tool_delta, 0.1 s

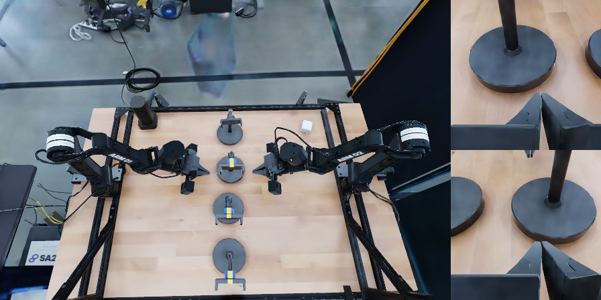R 112 866 313, -83 56 3, 4 0 100, 0. L -76 878 313, 83 56 -2, -3 0 -100, 0. Camera 923, 0 91 42, 100 0 0

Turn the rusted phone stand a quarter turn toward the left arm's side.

R500525496500500499500 L501488501500501501500
